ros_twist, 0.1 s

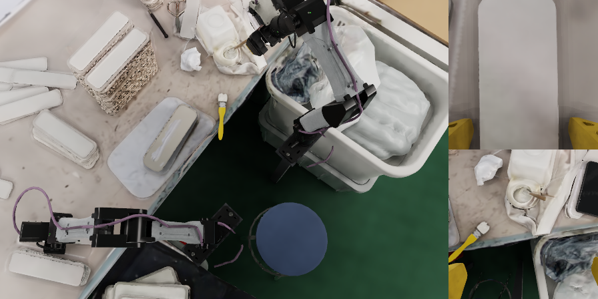R 273 -277 320, 48 -1 -88, 0 -100 2, 94. L 370 585 13, 32 28 -90, 66 -75 0, 73. Camera -66 243 1260, 19 -19 -96, -72 -70 0

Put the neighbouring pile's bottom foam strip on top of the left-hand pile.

right_twist: {linear: {x: 0.000, y: 0.000, z: 0.000}, angular: {x: 0.00, y: 0.00, z: 0.00}}
right_gripper: {position: 0.094}
left_twist: {linear: {x: 0.005, y: 0.002, z: -0.001}, angular: {x: 0.00, y: 0.00, z: 0.00}}
left_gripper: {position: 0.067}
